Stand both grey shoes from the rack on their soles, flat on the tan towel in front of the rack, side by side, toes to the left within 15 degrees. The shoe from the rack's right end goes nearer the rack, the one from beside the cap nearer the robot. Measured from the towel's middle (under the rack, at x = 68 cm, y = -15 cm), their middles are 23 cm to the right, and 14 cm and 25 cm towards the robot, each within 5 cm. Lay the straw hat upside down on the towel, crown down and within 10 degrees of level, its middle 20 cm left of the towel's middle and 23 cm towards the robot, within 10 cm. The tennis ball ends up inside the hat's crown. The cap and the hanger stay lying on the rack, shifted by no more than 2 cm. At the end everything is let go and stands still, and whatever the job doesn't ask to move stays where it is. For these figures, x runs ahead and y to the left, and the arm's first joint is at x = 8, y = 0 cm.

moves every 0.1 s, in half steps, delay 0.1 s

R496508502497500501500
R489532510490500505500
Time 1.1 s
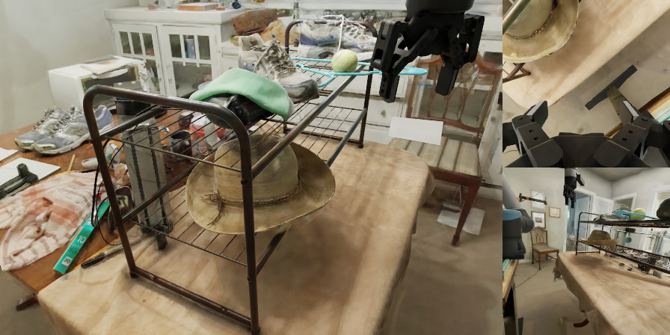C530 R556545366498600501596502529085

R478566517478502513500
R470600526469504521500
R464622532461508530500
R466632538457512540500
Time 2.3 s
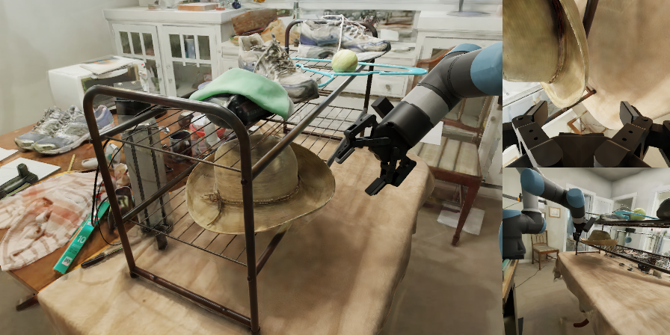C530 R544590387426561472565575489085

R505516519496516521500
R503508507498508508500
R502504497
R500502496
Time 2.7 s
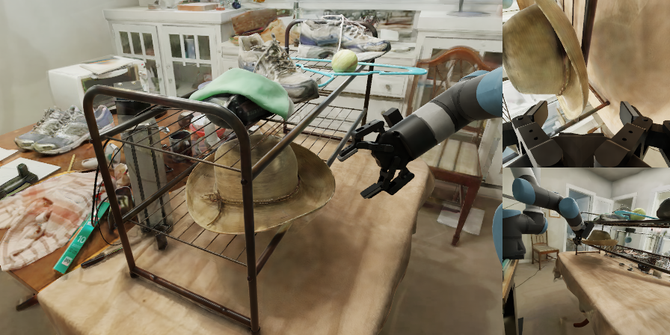C530 R544593391416550479554582483085

R500502496
R500502496
R500502496
hold
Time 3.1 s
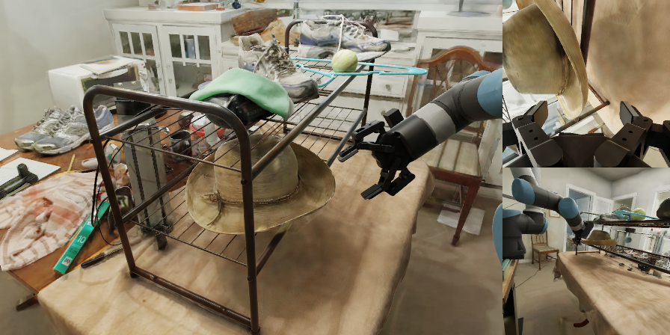C530 R545593391416550479554582482085

hold
hold
hold
R491506499502500501460
R481510496501500503460
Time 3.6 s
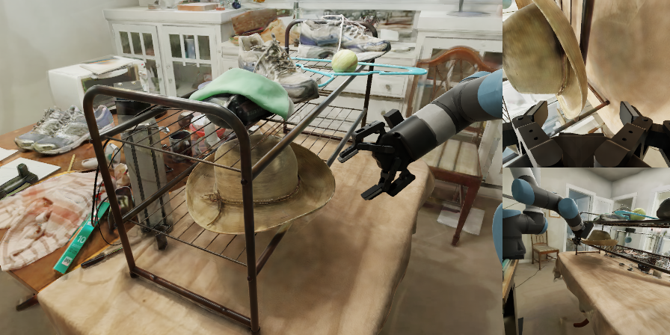C530 R544593391416550479554582482084

R476514493499498502461
R476514490499498502476
R484510492500498500491
R484510495
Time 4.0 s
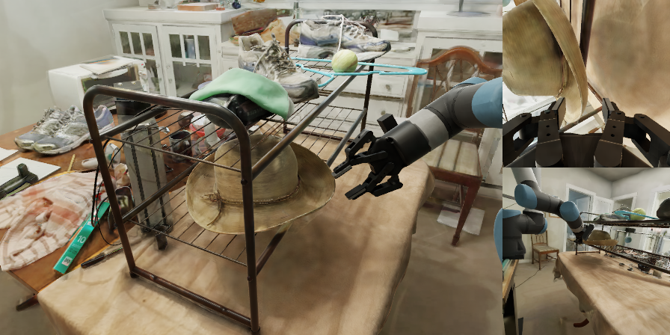C530 R541595390416550479553583482044

R484508495
R483510494
R484508492
R485510493
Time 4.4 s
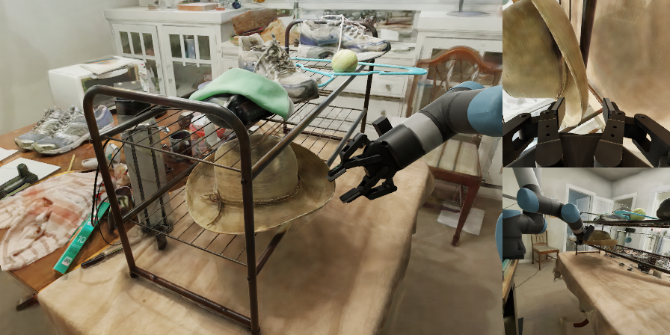C530 R538597389416550479553583483045

R485510493
R487508494499500502500
R488506493
R488506493
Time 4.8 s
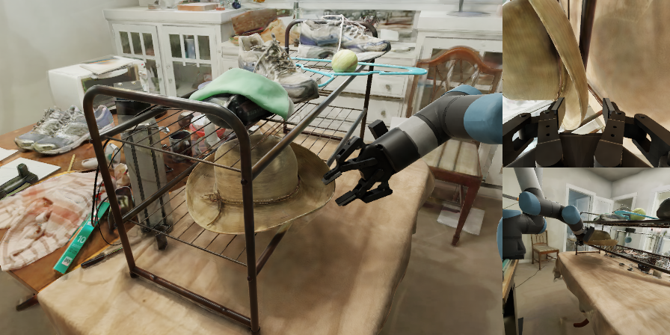C530 R536598389416549479553583483045

R490508494
R489508495
R491506495
R491504495
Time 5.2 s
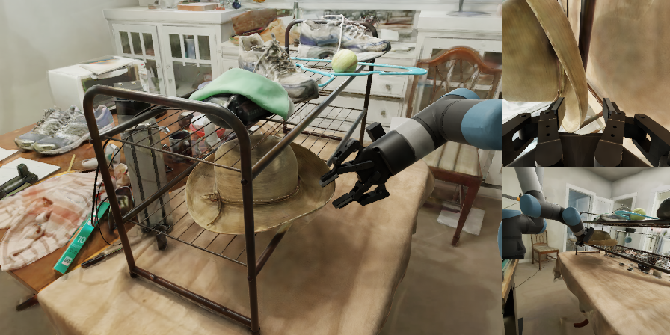C530 R535599389415549479553583482045

R494504494
R493504496
R493504496
R493504496
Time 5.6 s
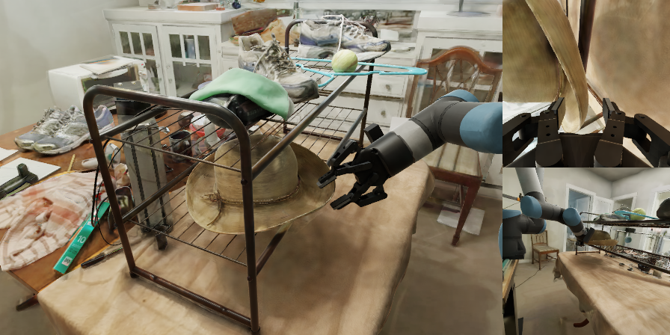C530 R534599388415549479553583482045

R493504496
R493504496
R493504496
R493504496
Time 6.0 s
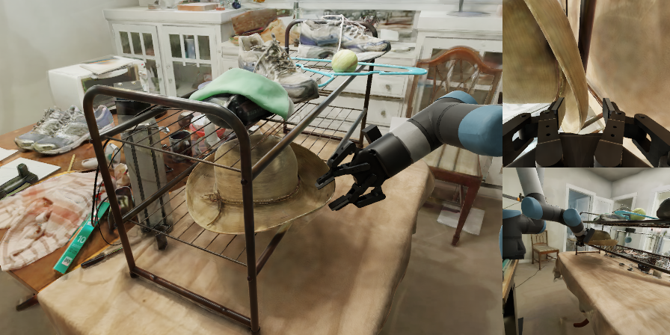C530 R533600388415549479553583482045

R493504496
R491504495
R492504493
R494504494
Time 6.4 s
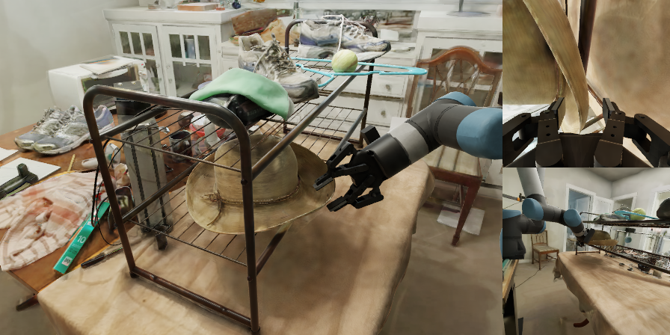C530 R532600388415549479553583482045

R498504496
R498502496
hold
hold
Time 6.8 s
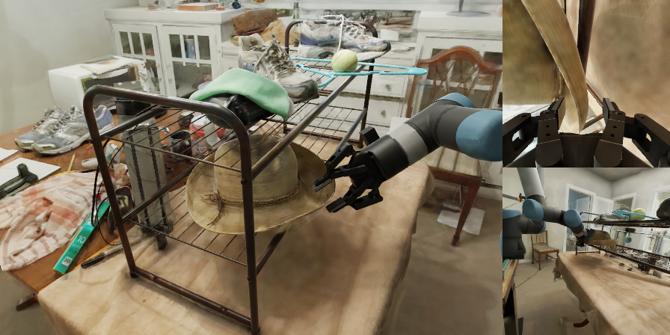C530 R532601387415549479553583482045

hold
hold
hold
R500500500499500502460
R500500500499500502460
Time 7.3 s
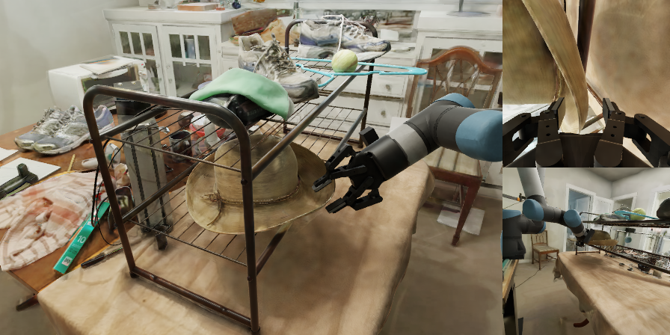C530 R532601387415549479553583482044

R500500500499500502460
R501500503500500500471
R501500503500500500485
R501500503500500500490
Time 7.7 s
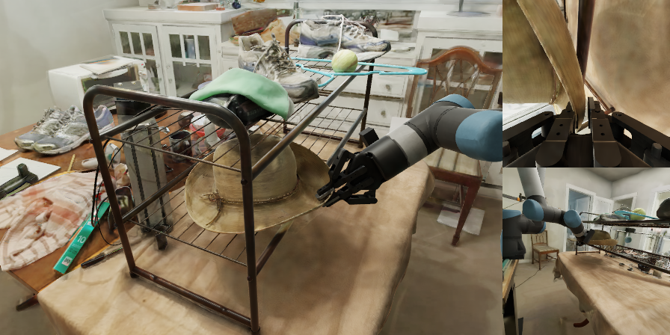C530 R532601387415548478552583482010

R500500500500500500490
R500500500500500500491
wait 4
R502492501
R502482501
R501474503
R499474502
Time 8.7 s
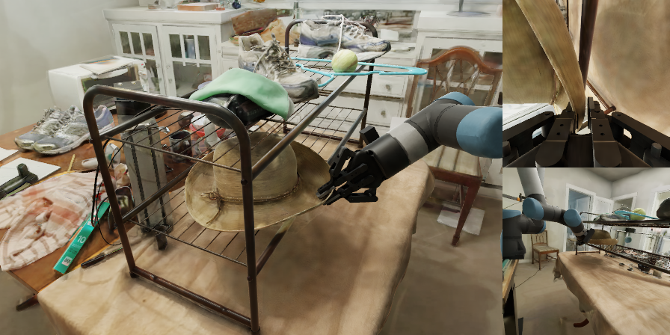C530 R532599387415548478552583482009

R499482502
R500490500
hold
hold
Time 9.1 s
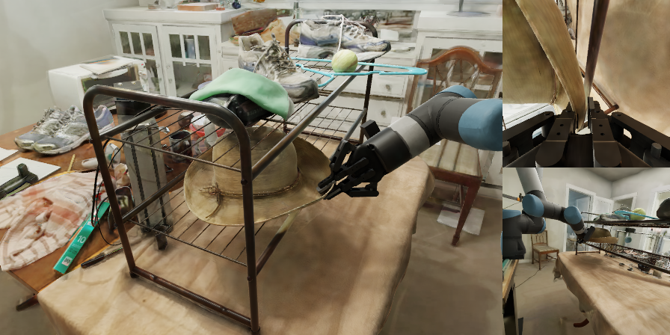C530 R532596387415548478552583482009

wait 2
R511500502
R522500502502498501491
R531500503502496501491
R532498501502494501491
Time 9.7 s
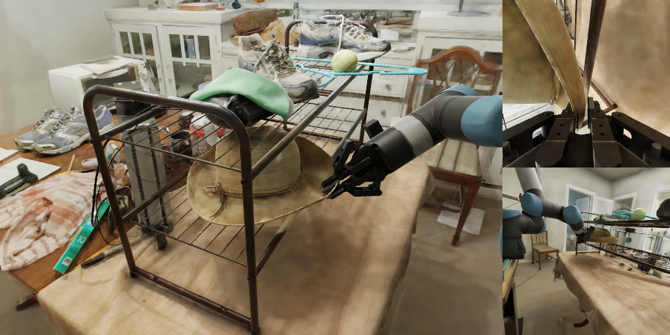C530 R534596387415548478552584482009

R533498499503494499491
R533498499503494499491
R534498497503494499491
R534498497501494498491
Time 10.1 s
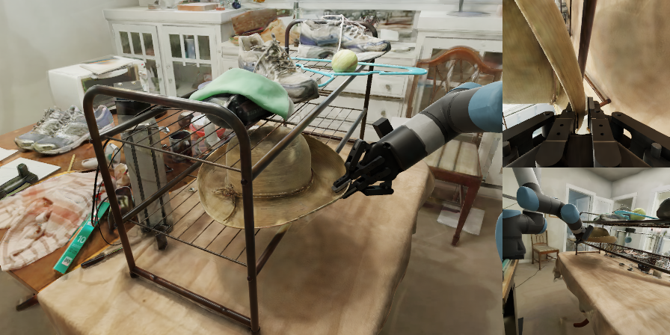C530 R540596387416548475553584485009

R533498496501492498491
R531498495499490497491
R532496494499488497491
R533494492500490496491
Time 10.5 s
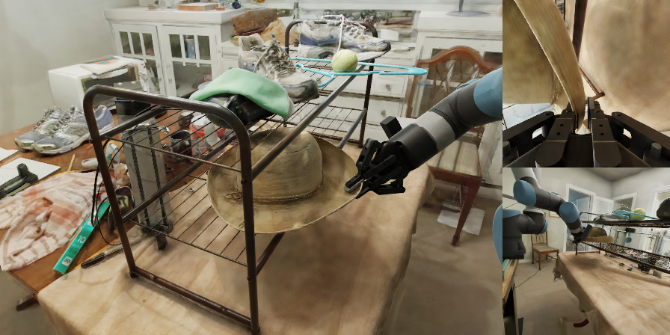C530 R545596386418549470554583488009

R531492491500488496491
R530492490498488496491
R530492490498486496491
R532492489498488496491
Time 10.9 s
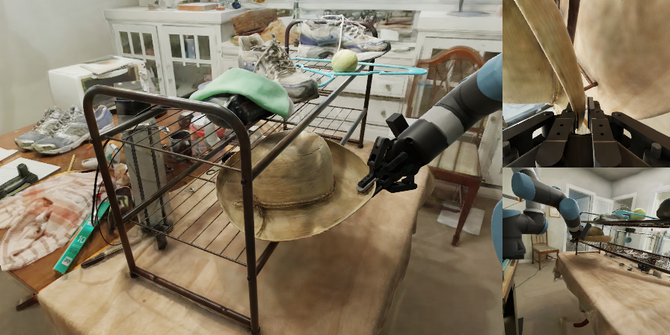C530 R551594384422551464557582491009

R531490488498486496491
R531490488496486495491
R528488489496486495491
R528488489496486495491
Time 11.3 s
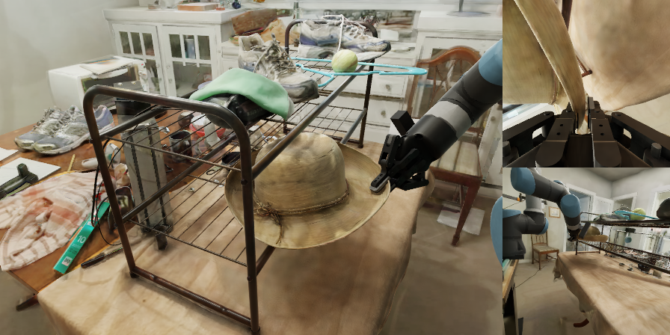C530 R556593381427552456560580495009

R528486489495486497491
R528488489495486497491
R528486489493488496491
R528486489493488496491
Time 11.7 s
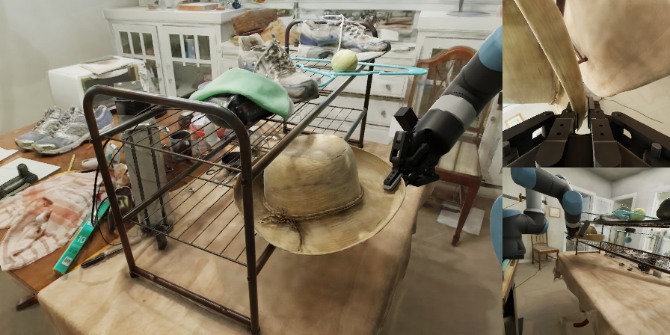C530 R561590379432552448562578498009

R528484489491486495491
R526484488490486497491
R526482488490486497491
R524482487490488497491
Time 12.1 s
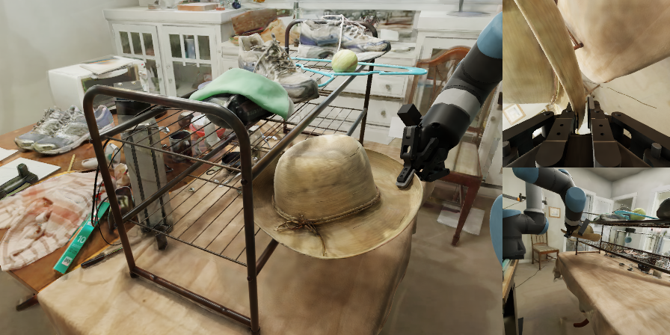C530 R566587377438551440565576499009

R526482488490488497491
R523482488489488495491
R523480488486488496491
R522478487486488496491
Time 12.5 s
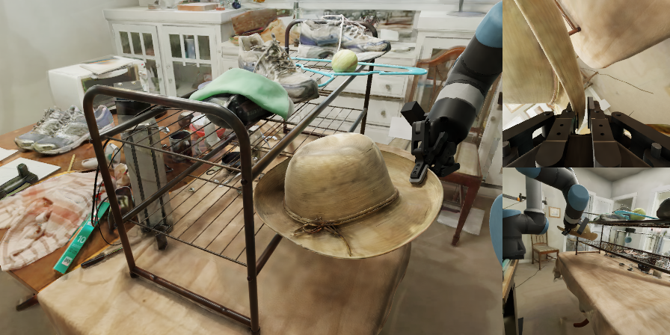C530 R570584375444549433566575499009

R522476487484490495491
R519476488484490495491
R519476488481490496491
R517476487480490495491
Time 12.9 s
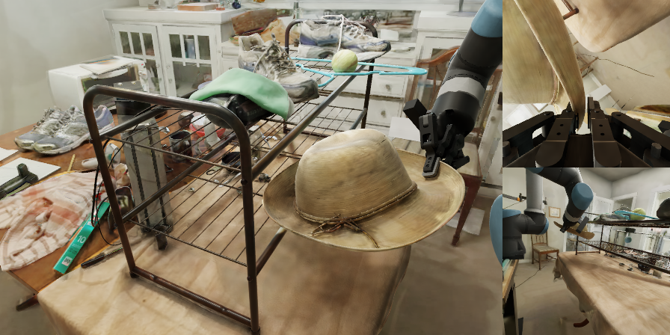C530 R574579373450543425569573496009

R514474488476492493491
R514472488475492492491
R512470488471494490491
R512470488468494487491
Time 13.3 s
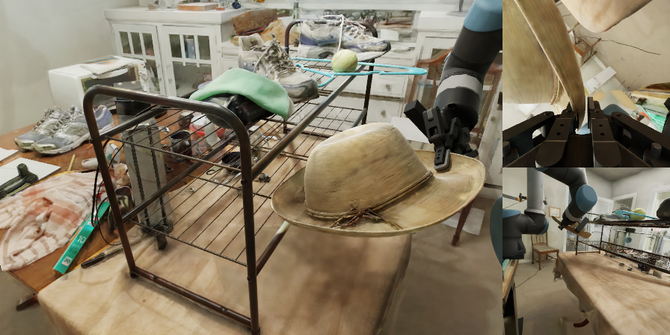C530 R577574371456534417572569490009

R508472491464496483491
R509476494462496482491
R507482497460498481491
R507486497461498479491
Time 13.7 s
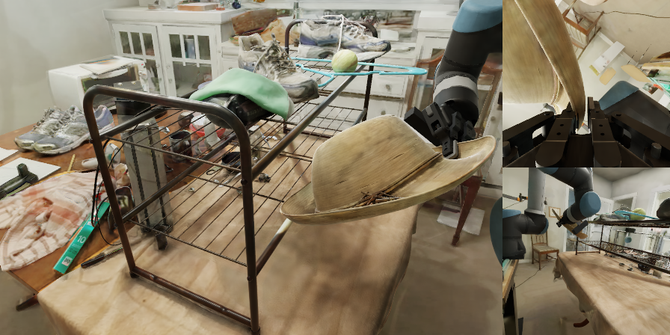C530 R578569369460519410579557477009

R502494497473498486491
R501498498488498493491
hold
hold
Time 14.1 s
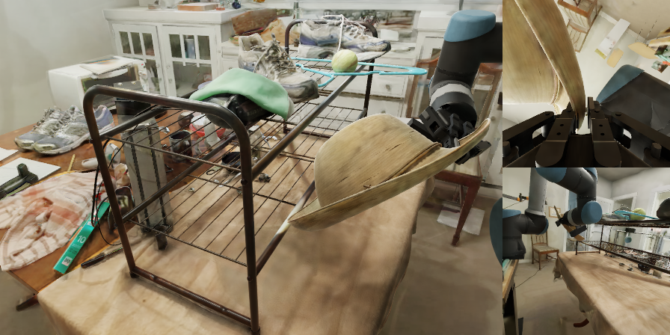C530 R579568369462509408583547470009

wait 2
R503500499486500492491
R504498500473500483491
R508502502463500475491
R509506505464498474491
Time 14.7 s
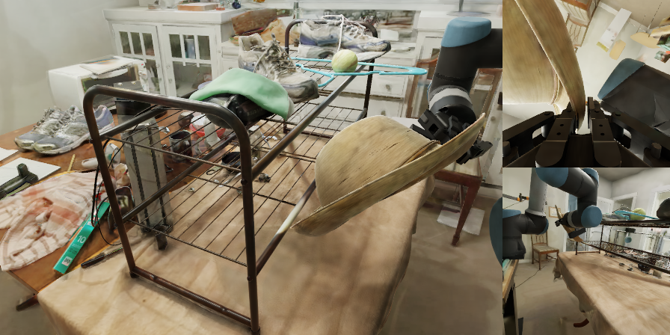C530 R579568369463502407586539466009

R511510505464498474491
R511512505464498474491
R511516505465498472491
R510520506467498470491
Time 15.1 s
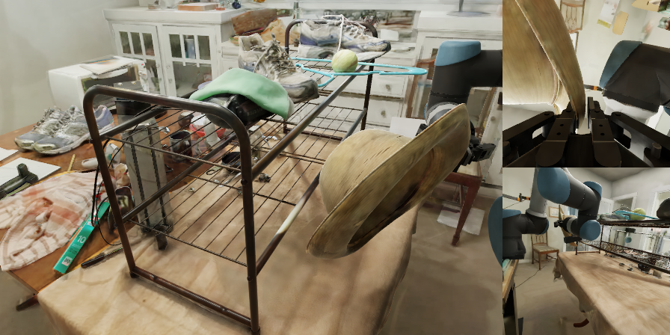C530 R581570370463488408591516461009

R510522506467498470491
R510522506467498470491
R510524506467496470491
R509524508467496470491
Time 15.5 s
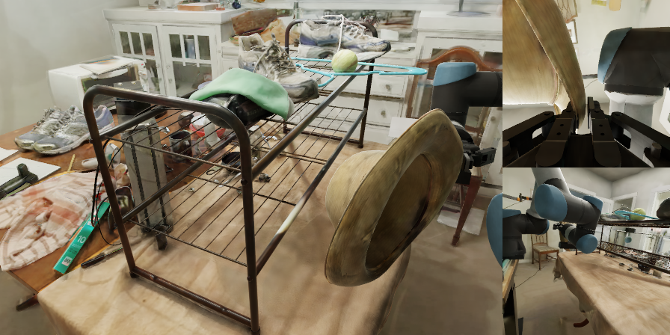C530 R583574371461477411592491462009

R508526510468496469491
R507528511469496467491
R507528511469496467491
R506530513470496468491
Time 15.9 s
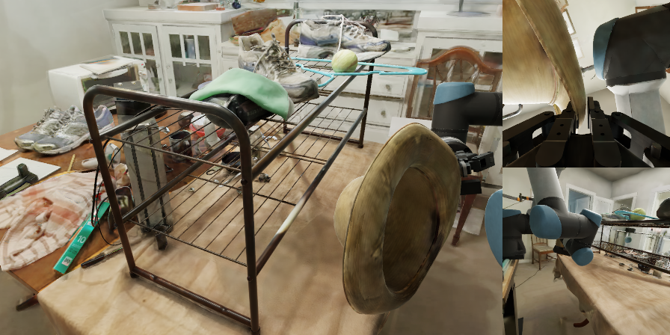C530 R584579373458467415589466469009

R505530515470496468491
R503530514472494469491
R501530514471496466491
R499530513473496467491
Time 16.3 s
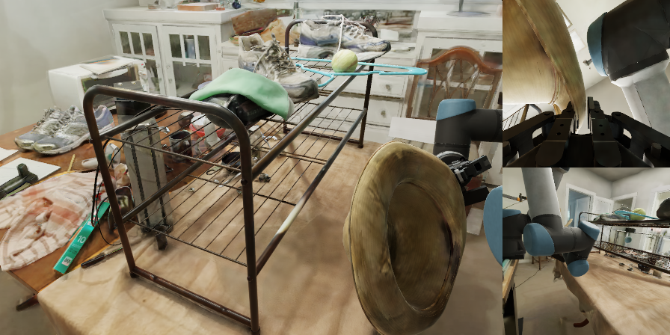C530 R585584375454461420581444481009

R496530514472498465491
R494530513473498467491
R492530514471500466491
R487530513471502466491
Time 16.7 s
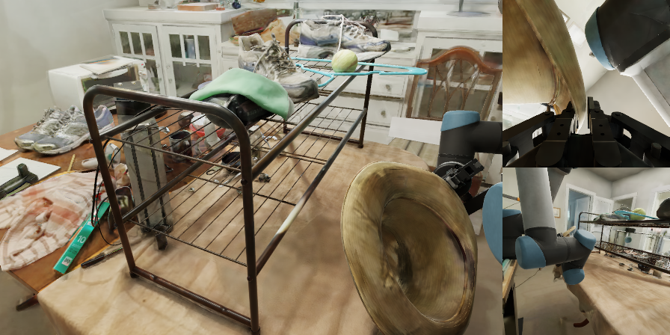C530 R584589378447459426567426493009

R486528512472504465491
R484528511472504465491
R482526510473506467491
R481524512472508469491
